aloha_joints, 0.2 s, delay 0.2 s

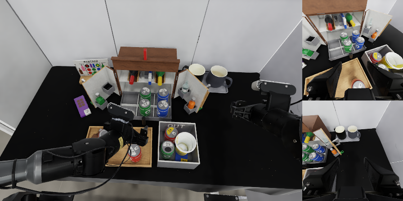R joints -6 57 -52 -1 45 2, 283 -340 235, 72 -7 -69, -11 -99 -2, 70. L joints -69 84 -54 56 38 -84, 252 11 154, 66 -32 -68, -38 -92 7, 71. Camera 21 -49 638, 57 1 -82, 2 -100 0
[-1.201, 1.465, -0.938, 0.977, 0.666, -1.464, 0.72, -0.105, 0.989, -0.904, -0.020, 0.780, 0.032, 0.71]

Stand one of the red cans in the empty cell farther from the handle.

[-1.355, 1.372, -0.754, 1.071, 0.677, -1.588, 0.73, -0.105, 0.989, -0.904, -0.020, 0.780, 0.032, 0.71]
